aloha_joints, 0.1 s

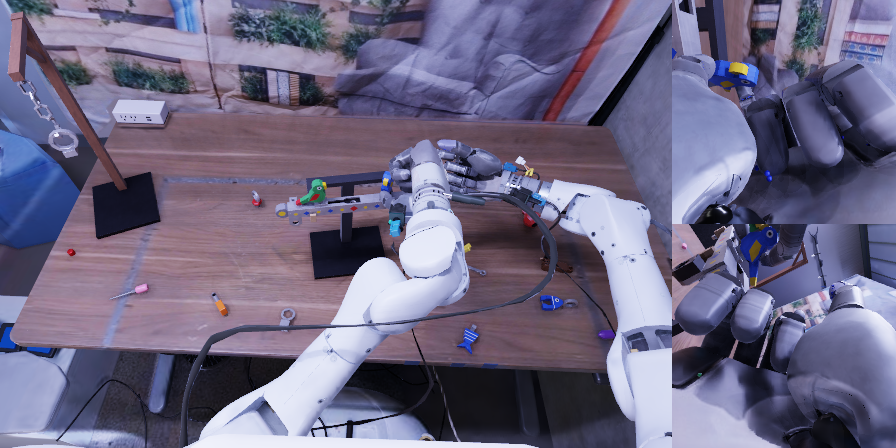R joints -22 -37 -19 -63 57 -40 59, 612 -133 311, -16 85 50, -41 -52 75, 38, tips -52 -140 241, -48 -186 240, -19 -135 143, 4 -133 146, 21 -137 140. L joints 41 -12 48 -112 146 -28 -64, 547 -52 282, 46 74 -49, 88 -31 35, 23, tips -79 150 215, -80 185 217, -35 141 113, -14 141 110, 7 145 107. Camera 30 10 881, 58 4 -81, 6 -100 0
[0.710, -0.205, 0.829, -1.963, 2.550, -0.481, -1.111, 0.25, -0.079, 0.150, 0.215, -0.080, 0.185, 0.217, -0.035, 0.141, 0.113, -0.014, 0.141, 0.110, 0.007, 0.145, 0.107, -0.375, -0.643, -0.323, -1.104, 0.993, -0.707, 1.030, 0.41, -0.052, -0.140, 0.241, -0.048, -0.186, 0.240, -0.019, -0.135, 0.143, 0.004, -0.133, 0.146, 0.021, -0.137, 0.140]

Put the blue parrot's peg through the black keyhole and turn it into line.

[0.734, -0.116, 0.789, -2.078, 2.451, -0.570, -1.014, 0.00, -0.079, 0.150, 0.215, -0.080, 0.185, 0.217, -0.035, 0.141, 0.113, -0.014, 0.141, 0.109, 0.007, 0.145, 0.107, -0.375, -0.643, -0.323, -1.104, 0.993, -0.707, 1.030, 0.42, -0.052, -0.140, 0.241, -0.048, -0.186, 0.240, -0.019, -0.135, 0.143, 0.004, -0.133, 0.146, 0.021, -0.137, 0.140]
